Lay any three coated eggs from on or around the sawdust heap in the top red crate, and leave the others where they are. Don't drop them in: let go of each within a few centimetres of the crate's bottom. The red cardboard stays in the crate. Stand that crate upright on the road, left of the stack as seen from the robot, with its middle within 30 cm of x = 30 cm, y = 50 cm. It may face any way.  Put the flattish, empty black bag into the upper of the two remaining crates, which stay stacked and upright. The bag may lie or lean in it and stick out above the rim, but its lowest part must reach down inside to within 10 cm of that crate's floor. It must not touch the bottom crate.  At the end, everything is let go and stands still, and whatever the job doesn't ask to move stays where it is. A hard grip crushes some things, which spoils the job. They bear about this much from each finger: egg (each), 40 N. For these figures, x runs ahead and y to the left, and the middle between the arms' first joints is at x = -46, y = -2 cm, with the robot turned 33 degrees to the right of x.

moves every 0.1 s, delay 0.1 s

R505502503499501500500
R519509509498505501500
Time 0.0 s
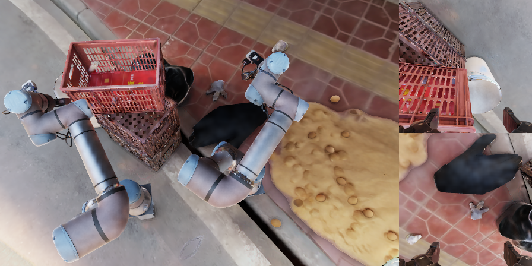C564 R570759446493587548402502482087 L349757404490586551402499482088

R542521519496511503500
R570536529493519505500
R598554536490527507500
R584548530491523506500
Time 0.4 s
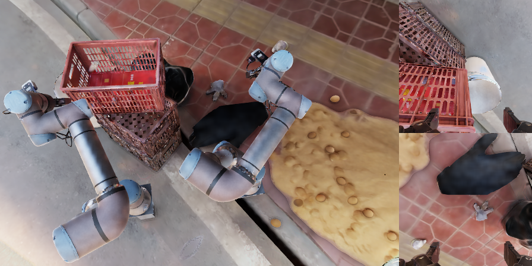C564 R581765451496589545400499493087 L349757404490586551402499482088

R603563529490528507500
R620580524488533508500
R600567517490527507500
R618587510488533508500
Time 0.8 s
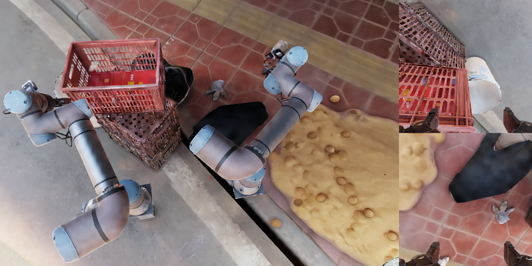C564 R606781460500593537402493517087 L349757404490586551402499482088

R587567505491524506500
R605588496489531507500
R580569494492523505500
R598593484490530507500
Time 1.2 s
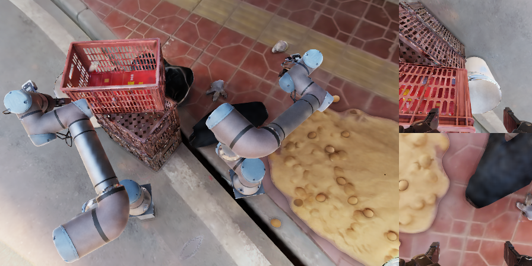C564 R630799462503596529409491540087 L349757404490586551402499482088

R575573485492523505500
R590597473490530507500
R567575477492523505500
R579597463490529506500
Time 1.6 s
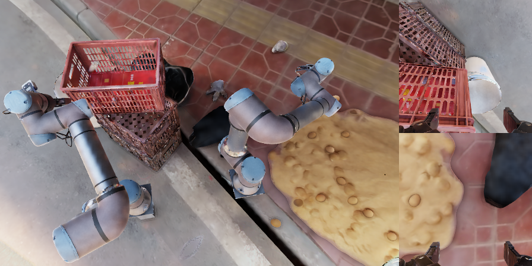C564 R650819458504598521421491560087 L349757404490586551402499482088

R583613451489533507500
R566594457491527505500
R565604448490529506500
R557605443490529506500
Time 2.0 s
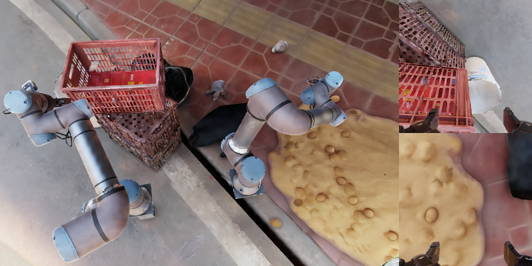C564 R668842449504599511438493578087 L349757404490586551402499482088

R542583454492523505500
R537581453492522504500
R528571457493519504500
R521557464495515503500
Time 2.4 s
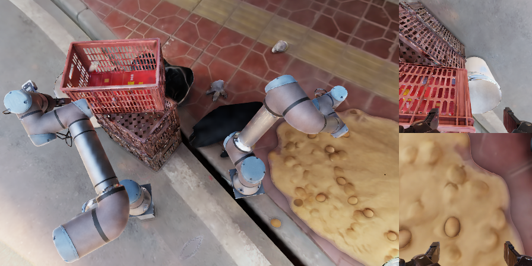C564 R680863438501600504455497589087 L349757404490586551402499482088

R514540474496511502500
R508525484498506501500
R504513491499503501500
R502507496
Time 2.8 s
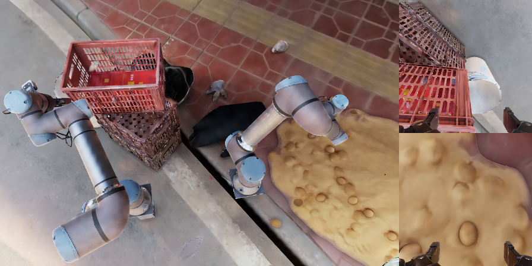C564 R683872433500600501462500593087 L349757404490586551402499482088

R501504498
R500502499
hold
hold
